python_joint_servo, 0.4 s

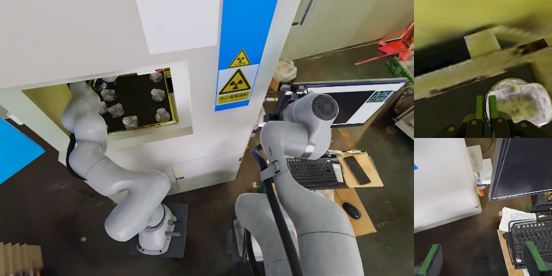R joints -2 -63 -7 -162 -3 127 -6, 349 -279 626, 46 1 -89, 3 -100 0, 86. L joints -122 -80 106 -63 115 94 -95, 705 680 364, -2 65 -76, 100 1 -2, 5. Camera -154 7 1365, 48 0 -88, 5 -100 2
right.servo_j([-0.036, -1.095, -0.124, -2.823, -0.047, 2.211, -0.097])
right.gripper.move(0.086)
left.servo_j([-2.135, -1.404, 1.845, -1.095, 2.000, 1.639, -1.664])
left.gripper.move(0.005)

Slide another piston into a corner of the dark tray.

left.servo_j([-2.130, -1.391, 1.845, -1.108, 1.993, 1.635, -1.662])
left.gripper.move(0.000)
